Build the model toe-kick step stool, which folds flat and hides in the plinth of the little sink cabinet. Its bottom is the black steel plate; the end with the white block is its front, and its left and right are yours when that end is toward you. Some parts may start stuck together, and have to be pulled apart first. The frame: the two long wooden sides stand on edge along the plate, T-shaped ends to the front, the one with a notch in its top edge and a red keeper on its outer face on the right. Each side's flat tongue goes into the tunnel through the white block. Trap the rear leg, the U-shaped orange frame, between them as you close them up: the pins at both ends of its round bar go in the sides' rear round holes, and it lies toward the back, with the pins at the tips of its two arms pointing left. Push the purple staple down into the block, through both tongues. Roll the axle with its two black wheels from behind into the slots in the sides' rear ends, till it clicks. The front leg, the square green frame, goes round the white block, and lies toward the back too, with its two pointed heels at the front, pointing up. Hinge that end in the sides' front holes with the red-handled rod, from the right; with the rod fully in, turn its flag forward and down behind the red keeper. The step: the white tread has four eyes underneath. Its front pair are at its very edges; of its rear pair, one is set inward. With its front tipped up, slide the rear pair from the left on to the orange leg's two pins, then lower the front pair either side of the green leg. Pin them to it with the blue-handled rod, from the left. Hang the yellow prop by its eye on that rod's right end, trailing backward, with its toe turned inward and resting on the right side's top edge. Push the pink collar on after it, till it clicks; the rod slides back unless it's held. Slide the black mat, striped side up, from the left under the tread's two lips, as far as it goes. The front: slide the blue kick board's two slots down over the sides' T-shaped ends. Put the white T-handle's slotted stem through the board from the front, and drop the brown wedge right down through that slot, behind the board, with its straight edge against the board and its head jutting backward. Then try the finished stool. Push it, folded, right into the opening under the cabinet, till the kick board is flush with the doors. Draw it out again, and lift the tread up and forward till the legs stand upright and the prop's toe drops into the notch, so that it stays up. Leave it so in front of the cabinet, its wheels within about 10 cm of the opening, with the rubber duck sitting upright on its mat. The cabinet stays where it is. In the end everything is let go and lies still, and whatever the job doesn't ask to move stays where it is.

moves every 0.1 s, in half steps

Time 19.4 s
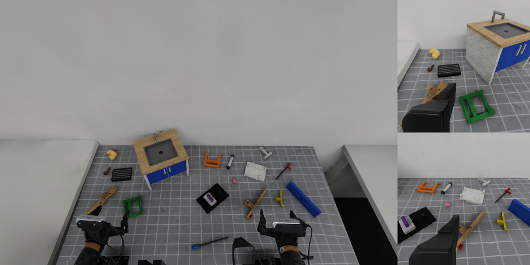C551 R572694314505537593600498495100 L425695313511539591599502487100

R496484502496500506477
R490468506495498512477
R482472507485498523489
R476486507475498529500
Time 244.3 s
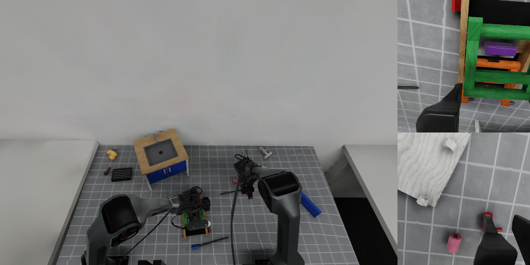C551 R560739351521598500515496401029 L495729327496597525401500486084

R497488512504502504500 L502484504
R497488512 L502486504
R497488512 L502488502
R497488512 L500490502
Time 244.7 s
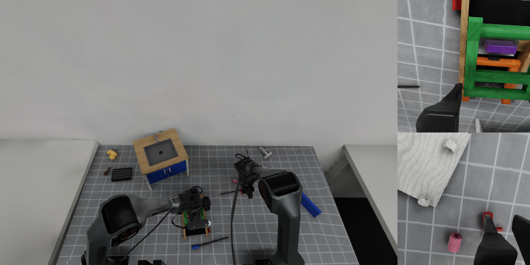C551 R559738352521598500514497401029 L495728328496597526401499487084

R497490510 L500492500
R498494506 L502492500
L502494502
L502494502
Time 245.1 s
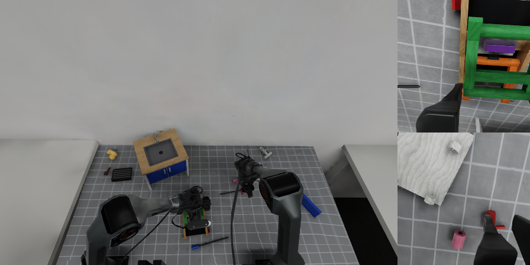C551 R559737353520598501514498401029 L495728328496597526401499487084

hold
hold
hold
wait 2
R502500498498512508500
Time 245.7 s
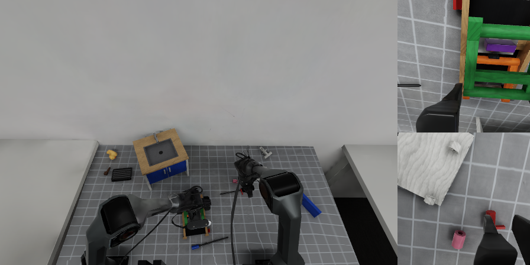C551 R559737353520598501513498401029 L495727328496597526401500487084

R506500496497522518500
R508498496497530524500
R506496496497532526500
R504494502499532526500
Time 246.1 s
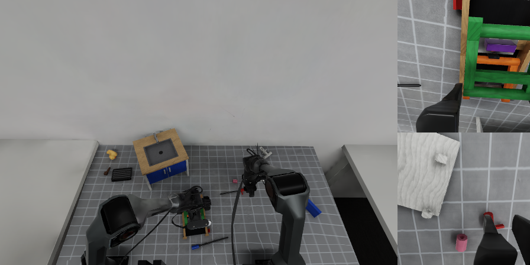C551 R561737352507600497497497400029 L495727328496597526401500487084

R502494504499530526500
R502490508501530526500
R503488512503532526500
R503486516503532526500
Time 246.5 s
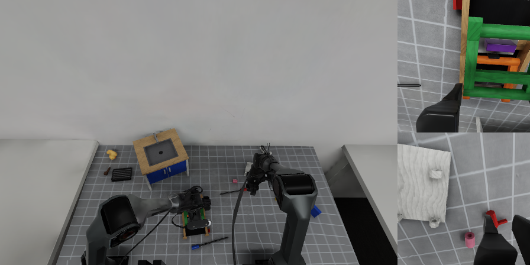C551 R562735353492600498479496402029 L495727328496597526401500487084

R505484518505532528500
R501488514505520518500
R498494506502510510500
R498500502508456502500
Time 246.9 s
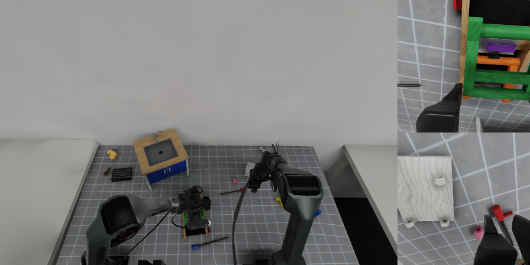C551 R562733356482598502471496404029 L495727328496597526401500487084

R498500500516408497500
R498500500522376495500
R500502500526364495500
R500502498526360495500
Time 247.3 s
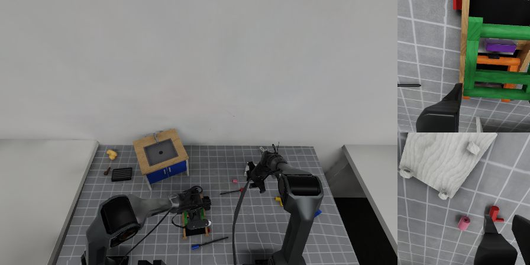C551 R562733356481598501534508406029 L495727328496597526401500487084

R500504498526358493500
R500506496526358493500
R502506498528358493500
R500506500528358493500
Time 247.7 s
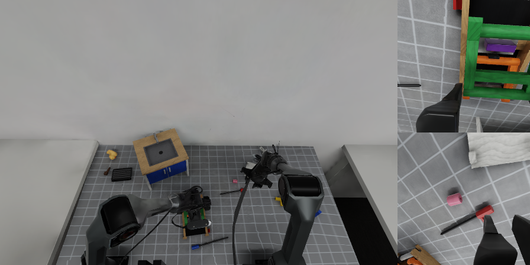C551 R561733356482598501591517461029 L495727328496597526401500487084

R500504500530360493500
R500504500530360493500
R502504500530360493500
R502504502528360493500
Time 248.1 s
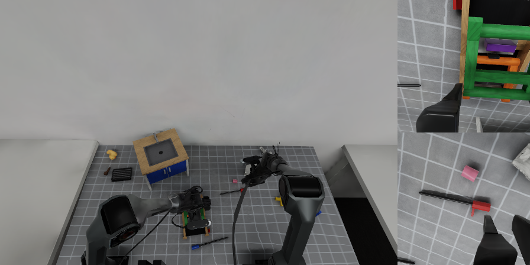C551 R561733355483598501590515542029 L495727328496597526401500487084

R502504502528360495500
R500504502528360495500
R500504504528362495500
R500504504528362495500
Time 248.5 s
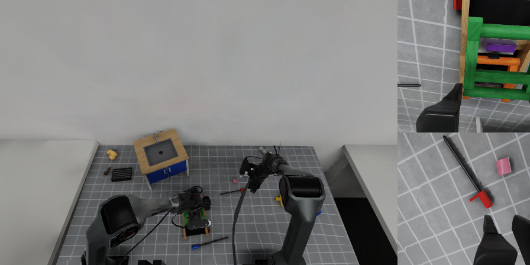C551 R561732355482598502531504595029 L495727328496597526401500487084

R502506504528362495500
R502506504520408497500
R500506504512454499500
R500506506504488500500
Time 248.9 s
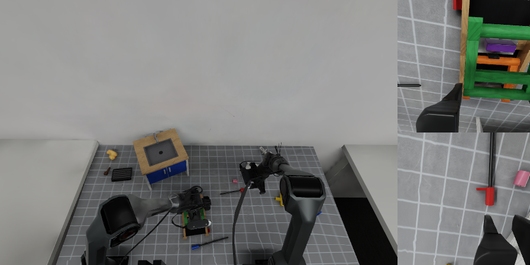C551 R561732354482598502482494598029 L495727328496597526401500487084

R500506504
R500506504
R500506504
R500506504
R500506502
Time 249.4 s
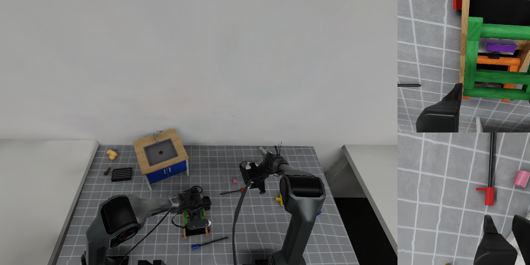C551 R561733355482598503481494598029 L495727328496597526401500487084

hold
hold
hold
hold
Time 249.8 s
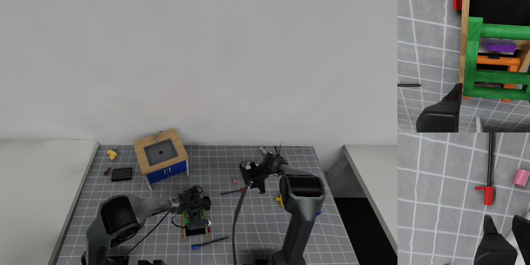C551 R561733355482598503482493598029 L495727328496597526401500487084

hold
R488516495494500498500 L498512496499500514490
R475532489486498499500 L498522494497500526490
R478542491488498499500 L496524492497500524490
R484542491492496498500 L494522490499500516490
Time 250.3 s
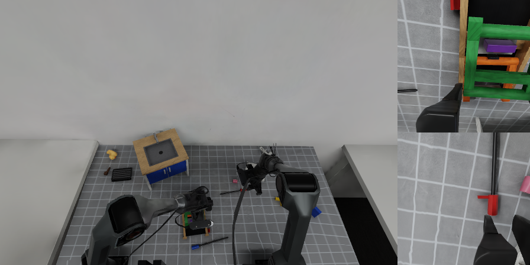C551 R559738354482598498483499598029 L496728328488596526401491488084

R492536494 L494516494498498508490
R494532498 L496512496
R496520498 L498520496
R496510496 L498528496
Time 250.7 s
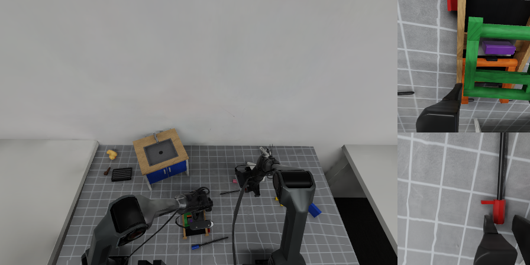C551 R558743354483599498483499598029 L495729327486596525401489487084

R496502496 L504526498500500500490
R496502494 L510522498502502496490
R496502494 L508522498503502488490
R498502494 L502526496503502482490
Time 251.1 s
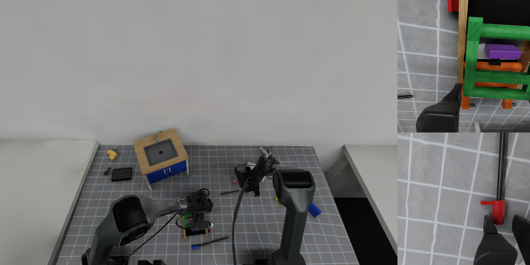C551 R558743354483599498482499598029 L495732327488596526401491487084

R498502494 L500524496501500484490
R498502494 L500518498501500488490
L498526498500498492490
L498528498500496494490
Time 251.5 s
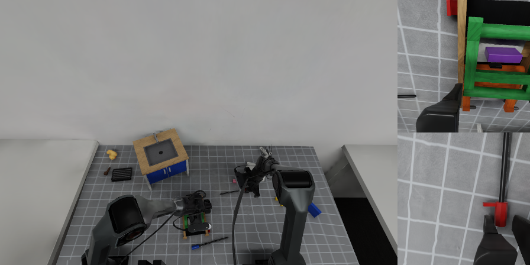C551 R558743354483598497481500598029 L495733327493596527401496489084

R500500500502500500471 L498528498498496496490
R502498500502500500471 L498524496
R502498500500500500486 L500524496
R500498502500500500488 L498524496
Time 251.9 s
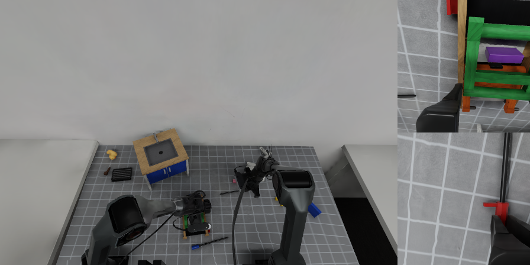C551 R558743353483599497481499598012 L495733327494596528401497489084

R500498502500502500488 L498524496
R500498500500502500488 L500522496
L500522496
L500520496
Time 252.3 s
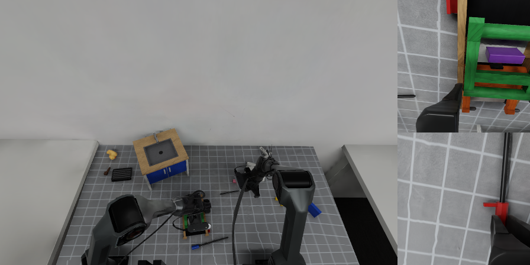C551 R558743353483599497481499598012 L495733327494596527401497488084

L500518496
L500516496
L500516496
L500514494
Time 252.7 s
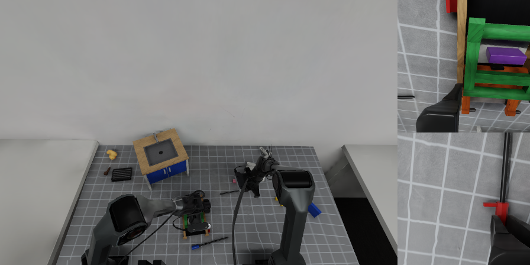C551 R558743353483599497482499598012 L495734327494596527401497488084

L500512496
L500510496
L500510496
L500508496
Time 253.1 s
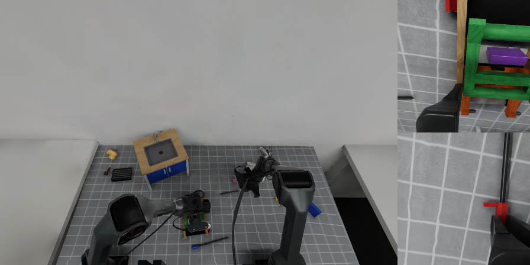C551 R558743353483599497482499598012 L495735328494596527401498488084

L500508496
L500506496
L500504496
L500504496
L500504496
L500504496
L500502496
L500502494
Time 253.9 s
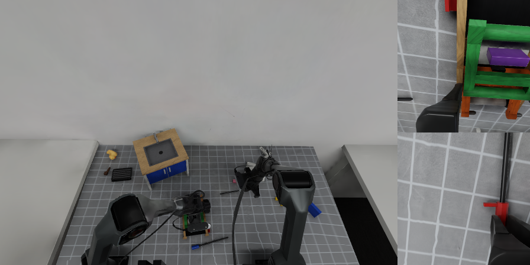C551 R558743353483599497482499598012 L495735328494596527401498487084

L500502496
L500502496
L500500496
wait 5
L500500498500500506490
L502502500499500512490
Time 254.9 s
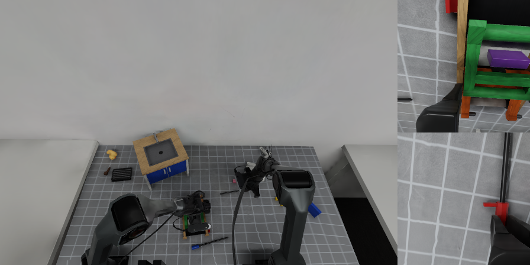C551 R558743353483599497482499598012 L495736327494596527401497486084

L504500502500500510490
L506500504504502508490
L504502504510502501490
L502504504516504497490
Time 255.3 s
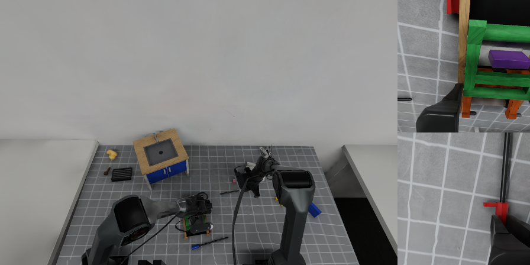C551 R558743353483599497482499598012 L496735327491595529401496484084

L500504504520506497490
L500504502522506497490
L498504502524506501490
L498502502524506501490
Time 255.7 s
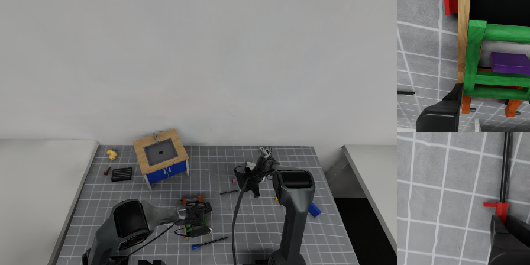C551 R558743353483599497482499598012 L496735327493591541401499484084

L498502502516506501490
L498504504508506502490
L498504504
L498504506
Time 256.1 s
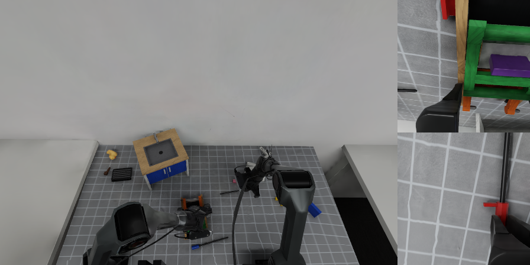C551 R558743353483599497482499598012 L496735327493588546401500485084

L498504506
L498504506
L498504506
L498504506
L498504506
L498504506
L498504504
L498504506
L498504506
L498504504
L498504506
L498504506
L498504506
R498474494 L498502504502502502490
R495446486498500500490 L498500504506500504490
R484456459490500500490 L498498502506498504490
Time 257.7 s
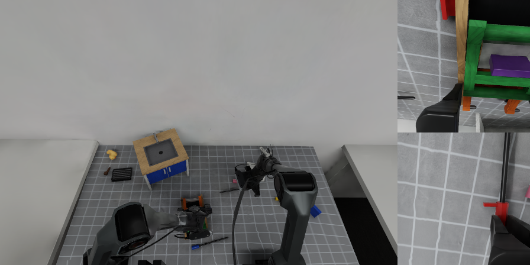C551 R557738353482598498483499598012 L496735326492588547401500485084

R475482433484500501490 L498498502506498504490
R468504414478498501490 L498496504506498504490
R475508431482498501490 L498498504504498504490
R479506433484500501490 L498498506
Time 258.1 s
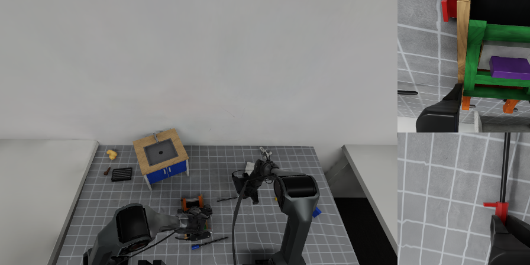C551 R553737341482598489482508598012 L496735326491587549401499484084

R478506429484502501490 L500498506
R474506417482502501490 L500498506
R479506437486502501490 L500498506
R481504443488502499490 L500498506
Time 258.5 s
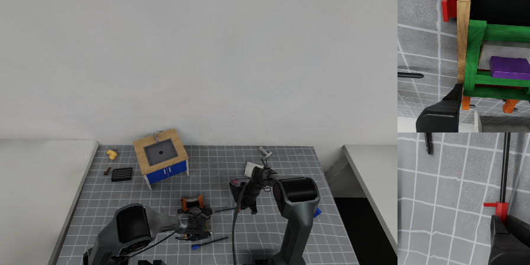C551 R549738329482596480482517597012 L496735326491587549401499483084

R485504447490504499490 L500498504
R487504447490502499490 L500498504
R488506455490502499490 L500498504
R490504464492502500490 L500498504
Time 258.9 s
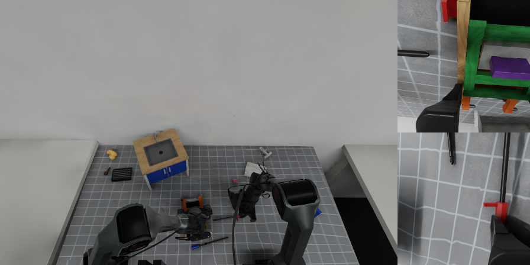C551 R548738320483595474483523596012 L496735326491587549401499483084

R491504472 L500498504
R493502478496502500490 L500498504
R491506486 L500498504
R492510492 L500498504
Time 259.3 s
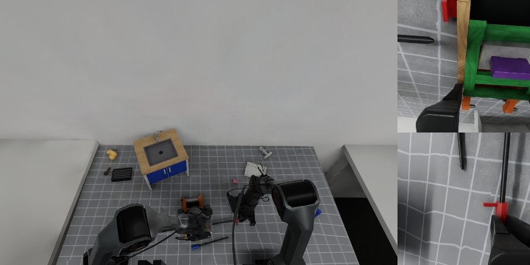C551 R546739317483594472483525595012 L496735326491587549401499483084

R490514493 L500498504
R490518493 L500498504
R490518491 L500498504
R494514492 L500498504
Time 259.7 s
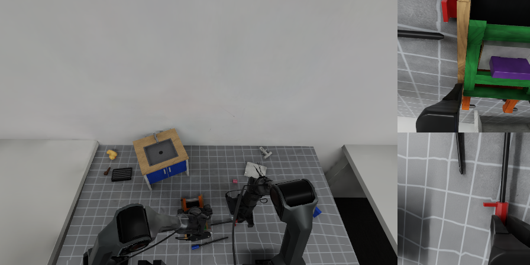C551 R545740316483595473484525596012 L496735326491587549401499483084

R498510494 L500498504
R500508496 L500498504
R500508496 L500498504
R500508496 L500498504
R500508496 L500498504
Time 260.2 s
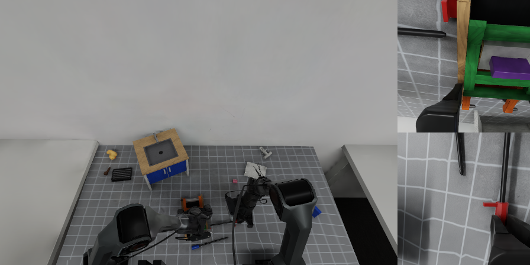C551 R545741316483595473484525596012 L496735326491587549401499483084

R500506496 L500498504
L500498504
L500498504
L500498504
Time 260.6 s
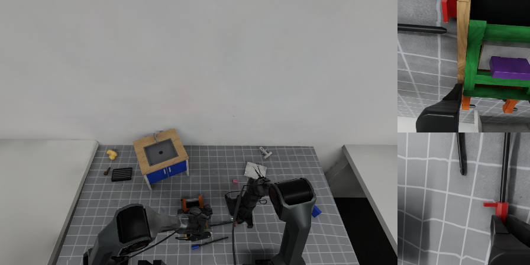C551 R545741315483594472484525595012 L496735326491587549401499483084

L500498504
L500498504
L500498504
L500498504
L500498504
L500498504
L500498504
R494500502 L500498508
R488498503 L499498512
R490498502 L499498510
R494498504 L500498508
R496498506 L500498508
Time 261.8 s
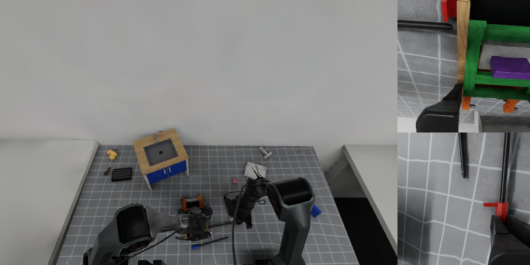C551 R544741315483594471483526595012 L496735326491586549401499484084

R496498506 L500498508
R498498506 L500498508
R498498506 L500498508
R498498506 L500498508
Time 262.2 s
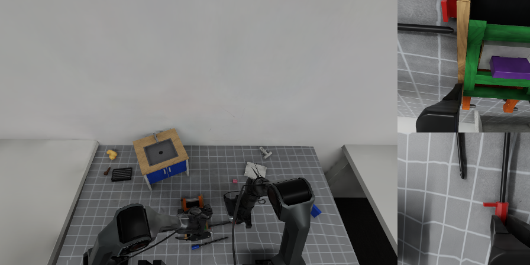C551 R543741315483594472484525595012 L496735326491586549401499484084

L500498508
L500498508
L500498508
L500498508
L500498508
L500498508
L500498508
L500498508
L500498508
L500498508
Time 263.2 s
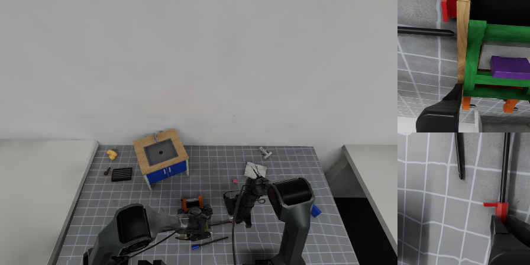C551 R543741316483594472484525595012 L496735326491586549401499484084

L500498508
L500498508
R496500498 L499498510
R492500498 L499498512
R486500499 L499498512
R484500499 L499498512
R488502499 L497498512
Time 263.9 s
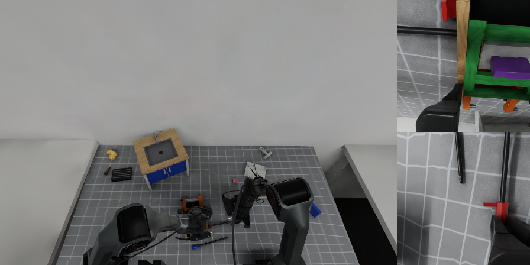C551 R541741315483594472484526595012 L496735326491586549401499484084

R494502498 L497498512
L497498512
L497498512
L497498512
L497498512
L497498512
L497498512
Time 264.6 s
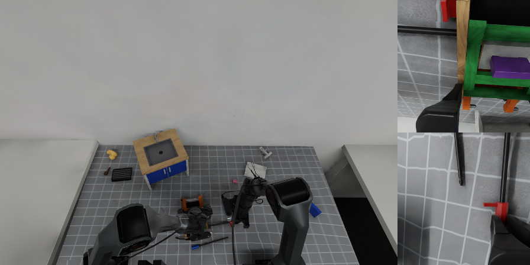C551 R541741315483594472484526595012 L496735326491586549401498484084

L497498512
L497498512
L497498512
L497498512
L497498512
L497498512
L497498512
L497498512
L497498512
L497498512
L497498512
L497498514
L497498516
L497498516
L495498516
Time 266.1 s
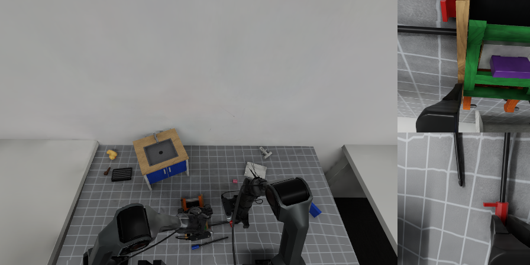C551 R541741315483594472484525595012 L496735326491586549401498484084

L495498514
L495498514
L495498514
L495498514
L495498514
L495498514
L495500514
L495498514
L495498514
L495498514
L495498514
L495498514
L495498514
L495498514
L495498514
L495498514
L495498514
R494498500 L495498514
R490500499 L495498514
R486500499 L495498514
R484498499 L495498514
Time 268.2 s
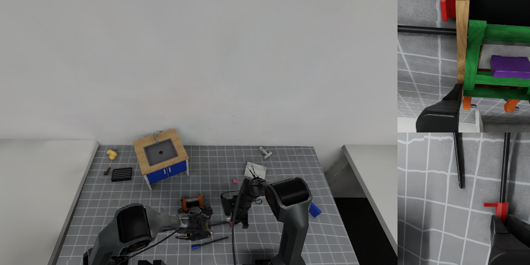C551 R540741315483594472485526595012 L496735326491586549401498485084

R482498499 L495498514
R480500499 L495498514
R482500501 L495500512
R486500501 L495500512
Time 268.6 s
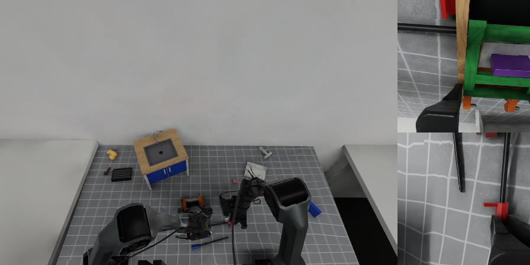C551 R539741315483594472485526596012 L496735327491586549401498485084

R488500501 L497498510
R488500501 L495498510
R488500501 L495500510
R488500501 L495500510
R490500500 L497498510
R492500500 L495498510
